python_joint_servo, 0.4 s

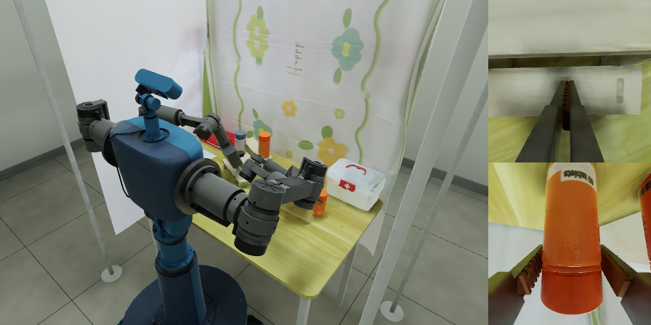R joints -25 89 -69 -160 -117 122, 472 -330 82, 41 -74 -53, 87 49 0, 50. L joints 4 88 -78 -70 76 -52, 445 69 55, 32 -15 -93, -44 -90 -1, 0. Camera -492 -752 940, 63 53 -56, 64 -77 0
right.servo_j([-0.436, 1.558, -1.202, -2.789, -2.049, 2.134])
right.gripper.move(0.050)
left.servo_j([0.066, 1.530, -1.353, -1.220, 1.332, -0.900])
left.gripper.move(0.000)

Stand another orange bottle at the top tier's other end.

right.servo_j([-0.294, 1.556, -1.308, -2.671, -2.135, 2.105])
right.gripper.move(0.039)
